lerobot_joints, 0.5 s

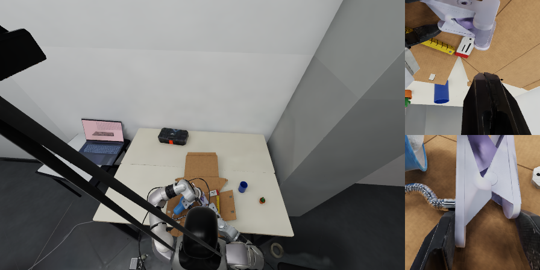R joints -11 -36 43 -27 33 26 -18, 260 -24 20, 72 52 -47, 58 -81 0, 51. L joints -90 43 -54 -5 41 -72 -68, 287 15 157, 41 -23 -88, 73 66 17, 0. Camera -79 -15 1034, 69 4 -72, 5 -100 0
{"right_j1.pos": -11.3, "right_j2.pos": -36.2, "right_j3.pos": 43.0, "right_j4.pos": -26.5, "right_j5.pos": 32.6, "right_j6.pos": 26.5, "right_j7.pos": -17.9, "right_grip.pos": 63, "left_j1.pos": -90.1, "left_j2.pos": 43.0, "left_j3.pos": -53.8, "left_j4.pos": -4.9, "left_j5.pos": 40.8, "left_j6.pos": -71.9, "left_j7.pos": -67.8, "left_grip.pos": 0}

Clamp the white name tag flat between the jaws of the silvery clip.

{"right_j1.pos": -13.6, "right_j2.pos": -38.5, "right_j3.pos": 43.2, "right_j4.pos": -25.8, "right_j5.pos": 32.2, "right_j6.pos": 26.4, "right_j7.pos": -14.0, "right_grip.pos": 78, "left_j1.pos": -90.2, "left_j2.pos": 46.2, "left_j3.pos": -54.1, "left_j4.pos": -3.1, "left_j5.pos": 30.5, "left_j6.pos": -66.7, "left_j7.pos": -67.5, "left_grip.pos": 61}
